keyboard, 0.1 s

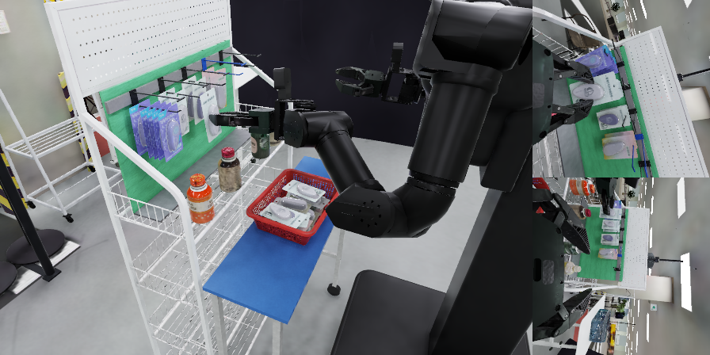R 205 340 1123, -96 -7 28, 29 -9 95, 89. L -135 374 883, -92 10 39, 40 26 88, 38. Camera 618, 0 54 84, 100 0 0

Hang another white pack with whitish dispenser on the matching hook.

L> a2 w1 x15
